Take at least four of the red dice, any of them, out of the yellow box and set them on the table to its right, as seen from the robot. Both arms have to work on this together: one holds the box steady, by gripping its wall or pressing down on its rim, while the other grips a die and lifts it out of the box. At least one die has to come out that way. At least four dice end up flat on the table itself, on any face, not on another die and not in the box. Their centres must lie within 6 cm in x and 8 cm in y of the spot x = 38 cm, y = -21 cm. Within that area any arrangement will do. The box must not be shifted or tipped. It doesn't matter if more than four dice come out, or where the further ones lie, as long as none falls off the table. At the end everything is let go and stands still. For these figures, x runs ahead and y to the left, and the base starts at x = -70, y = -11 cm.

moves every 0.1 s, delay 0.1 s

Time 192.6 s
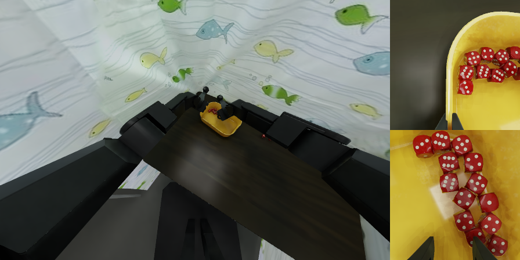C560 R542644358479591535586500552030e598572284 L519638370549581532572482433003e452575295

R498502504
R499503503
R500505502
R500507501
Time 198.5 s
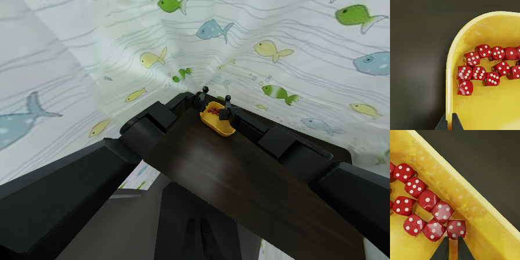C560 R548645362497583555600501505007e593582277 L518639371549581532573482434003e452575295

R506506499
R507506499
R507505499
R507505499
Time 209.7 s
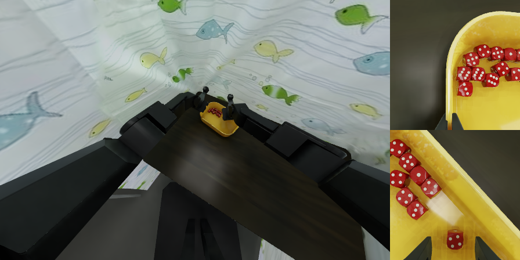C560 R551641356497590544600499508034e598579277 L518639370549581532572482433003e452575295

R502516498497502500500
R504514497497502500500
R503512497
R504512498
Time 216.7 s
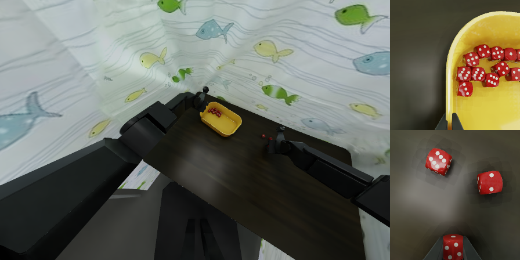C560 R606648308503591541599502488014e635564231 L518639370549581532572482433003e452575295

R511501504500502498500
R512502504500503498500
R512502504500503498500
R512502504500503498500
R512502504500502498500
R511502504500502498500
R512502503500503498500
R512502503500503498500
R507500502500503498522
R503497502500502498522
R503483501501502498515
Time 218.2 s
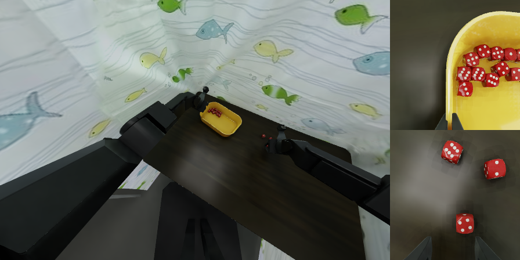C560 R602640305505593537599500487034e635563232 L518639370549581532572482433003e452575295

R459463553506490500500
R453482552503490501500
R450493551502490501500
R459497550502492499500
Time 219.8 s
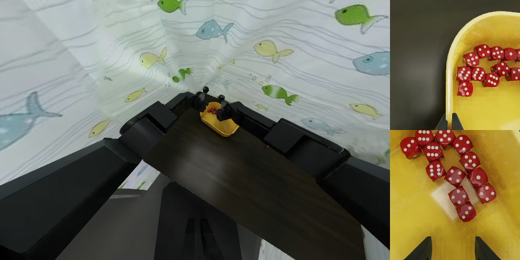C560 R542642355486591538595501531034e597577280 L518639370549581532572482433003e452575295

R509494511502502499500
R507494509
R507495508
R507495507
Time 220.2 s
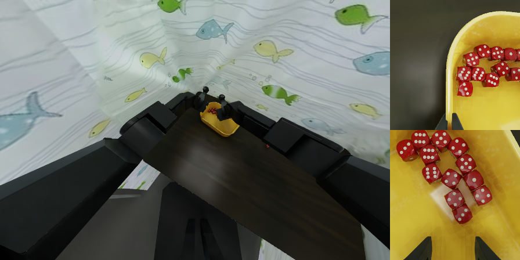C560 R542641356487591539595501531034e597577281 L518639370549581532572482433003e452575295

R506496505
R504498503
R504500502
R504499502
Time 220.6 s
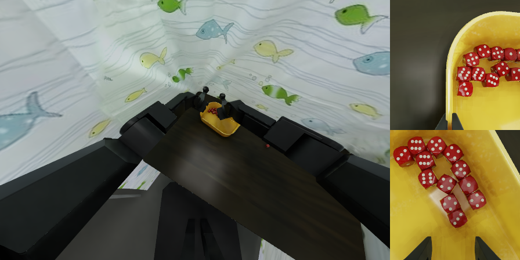C560 R543641357488591540595500530034e597576281 L518639370549581532572482433003e452575295

R502499501
R501498501
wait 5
R500503501
R502507503
R503511504
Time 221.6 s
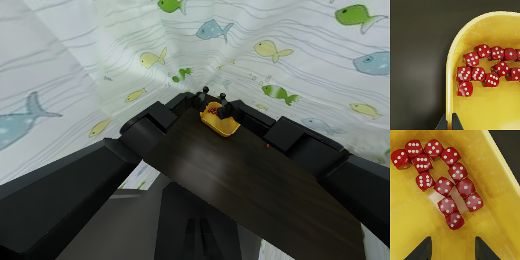C560 R543641358488591540595500530034e596576281 L518639370549581532572482433003e452575295

R501513504
R496508502
R493507501
R493507502
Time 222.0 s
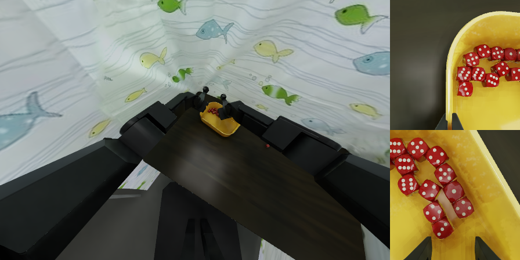C560 R545644360489591541596499529034e595576282 L518639370549581532572482433003e452575295

R495509503
R494508501
R495507501
R494507502
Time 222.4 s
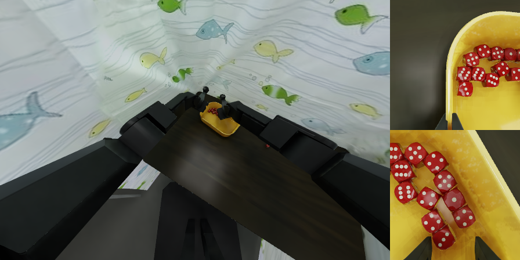C560 R545646361489591541596499529034e594576283 L518639370549581532572482433003e452575295

R495506501
R495504499
R495503498
R495503498
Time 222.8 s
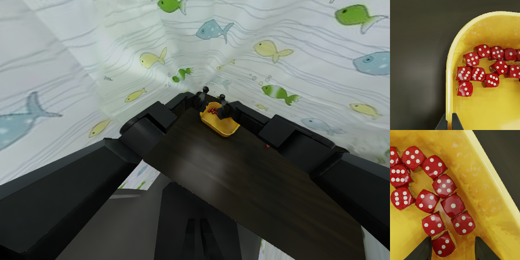C560 R545646362489591541596499529034e592576283 L518639370549581532572482433003e452575295

R495503498
R495503498
R495502498
R497502498
R499501499
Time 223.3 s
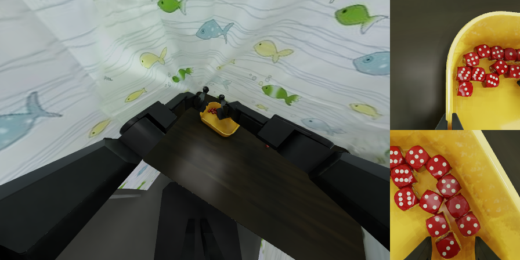C560 R544647362488591540596499529034e592577284 L518639370549581532572482433003e452575295

R500501499
hold
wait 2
R499500499499501500474
R499500500500501500474
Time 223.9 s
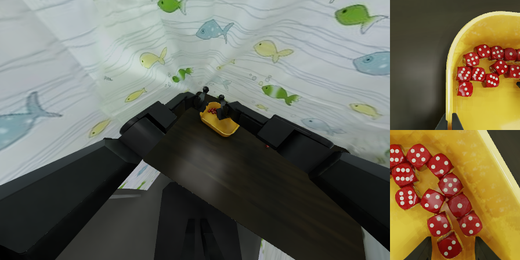C560 R544647362488591540596499529034e592577284 L518639370549581532572482433003e452575295

R499500500500500501486
R501500499500500500491
R502500500500501500491
R502500500500500500491
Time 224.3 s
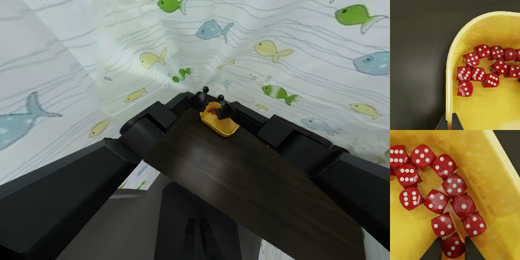C560 R543647362488591540596500529018e592577284 L518639370549581532572482433003e452575295

hold
R502500500
R502500500
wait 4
R503492500
R504485499
R505467496
R508452495
R521451485503500501490
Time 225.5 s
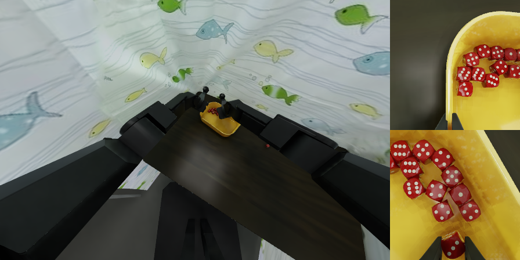C560 R545642359489592538596500528018e596575282 L518639370549581532572482433003e452575295

R531457474504500501490
R543475464503502501490
R547494454500503501490
R545503451499503501490
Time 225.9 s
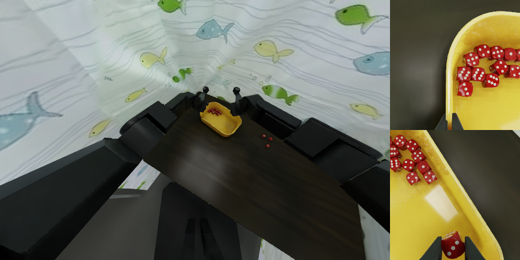C560 R560628351491591541597499524018e612570272 L518639370549581532572482433003e452575295

R544499455500504501490
R546496458501505500490
R546497457501505500490
R546501455500504500490
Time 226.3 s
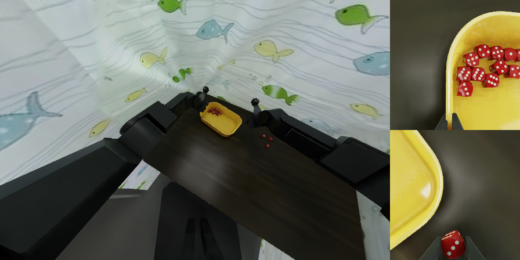C560 R579630334493591542599500517018e627566255 L518639370549581532572482433003e452575295

R547502456500504500490
R541513462499504500490
R534523468499503499490
R517532480
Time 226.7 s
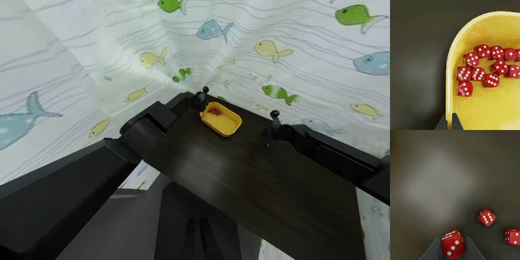C560 R596633319496590543599500510018e636559240 L518639370549581532572482433003e452575295

R511537488498502499490
R505530496
R495527495
R494517494
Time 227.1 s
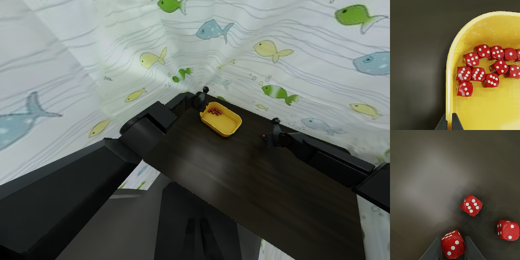C560 R601643316497590543600499508018e636561238 L518639370549581532572482433003e452575295

R498509495
R498504496
R498504496
R498504496
R498504496
R498504497
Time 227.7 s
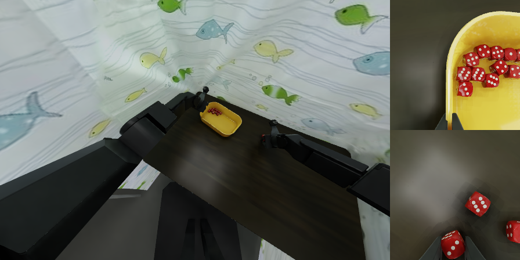C560 R601646316497590543600499508018e635562238 L518639370549581532572482433003e452575295

R497503498
R497501499
R498500499
hold
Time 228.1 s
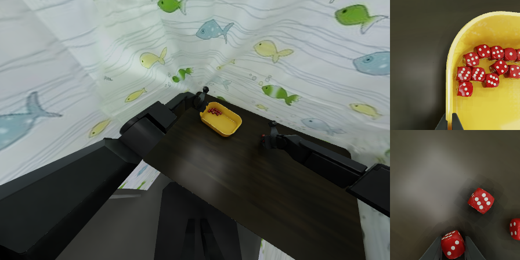C560 R600647315497591542600499508018e634563238 L518639370549581532572482433003e452575295

hold
hold
R499499500500500500514 L500500500500500500526
R499498500500500501511 L500500500500500499526
R499486496500500501508 L496493497500500500520
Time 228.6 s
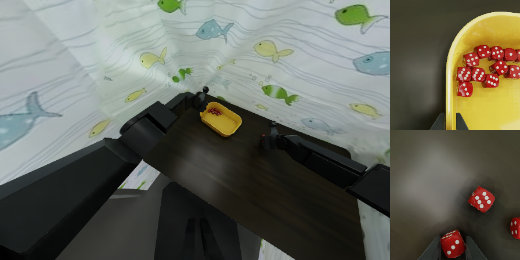C560 R600647315497591542600499508019e634563238 L518639370549581532572482433009e452575295

R501474491501502500500 L491487494
R498454486504506500500 L486476493
R499439483507510499500 L478478488
R487440483509510501508 L479477489500500499508
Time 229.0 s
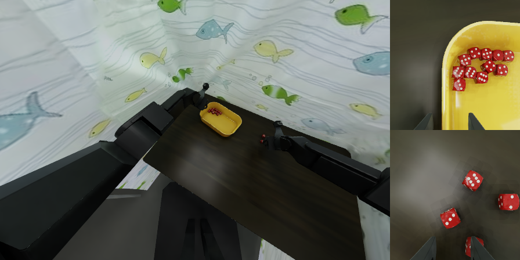C560 R601638310503590544600498499027e637559234 L516631369549581532572483433028e447577293

R477448483510510502508 L486475491501500498508
R478461487509509502509 L491479494501500498510
R480468491508507502506 L492485493501500499506
R488481498505504502500 L491496495
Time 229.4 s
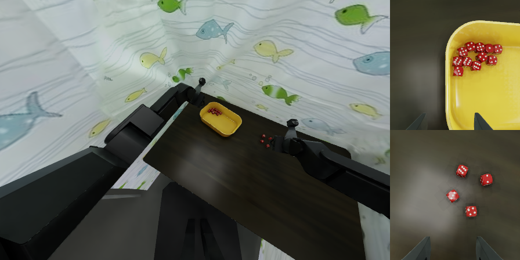C560 R598621303513585552598497481037e639556229 L512621366550580533572483432039e439579289

R488492501503500503500 L493502497
R497496502 L494505497
R498496502 L495506497
R498496502 L494506498
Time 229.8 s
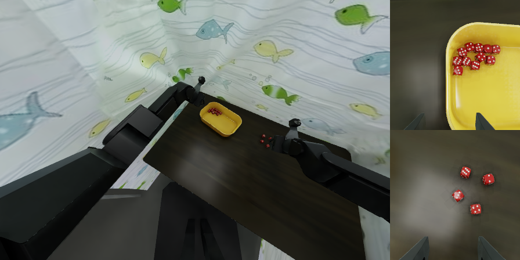C560 R595619302513583554598499479039e639557228 L511620366550580533572484432040e438580289

R498496502 L494506498
R498497501 L494505498
R498498501 L496502499
hold
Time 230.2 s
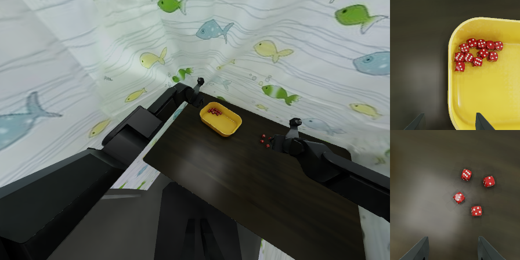C560 R595618302512583555598499479039e639557228 L510621365549580533572483433040e437580288

hold
hold
hold
hold
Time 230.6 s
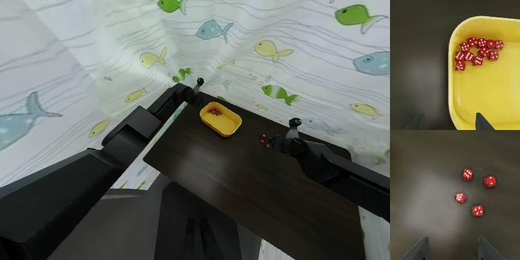C560 R595618302512583555598500479039e638557228 L510621365549580533572483433040e437580288

hold
hold
hold
hold
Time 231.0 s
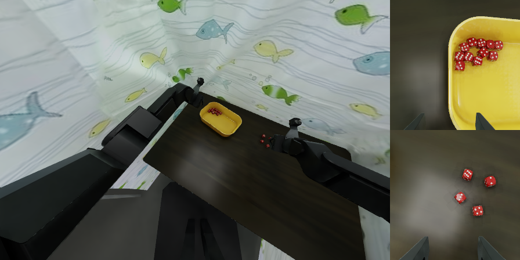C560 R595618302512583555598500479039e638557228 L510621365549580533572483433040e437580288

hold
hold
hold
hold
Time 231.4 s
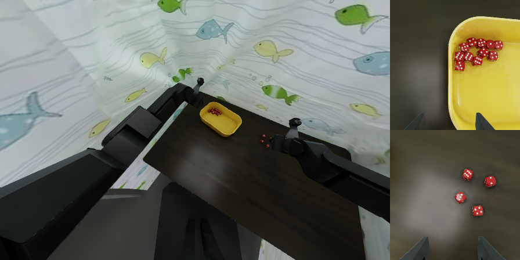C560 R595618302512583555598500479039e638557228 L510621365550580533572483433040e437580288

done
